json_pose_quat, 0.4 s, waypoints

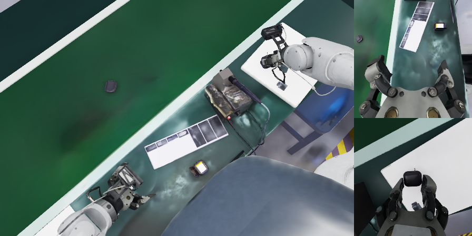R 377 -655 46, 46 -19 -87, -38 -92 0, 47. L 359 21 106, 14 -81 -57, -99 -6 -15, 121. Camera 189 18 1017, 25 -23 -94, -68 -73 0
{"right": {"position": [0.377, -0.655, 0.046], "rotation": [0.050, 0.947, -0.187, 0.254], "gripper": 0.047}, "left": {"position": [0.359, 0.021, 0.106], "rotation": [0.266, 0.623, -0.630, 0.379], "gripper": 0.121}}

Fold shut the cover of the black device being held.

{"right": {"position": [0.376, -0.654, 0.039], "rotation": [0.049, 0.948, -0.185, 0.253], "gripper": 0.037}, "left": {"rotation": [0.266, 0.623, -0.631, 0.379], "gripper": 0.120}}
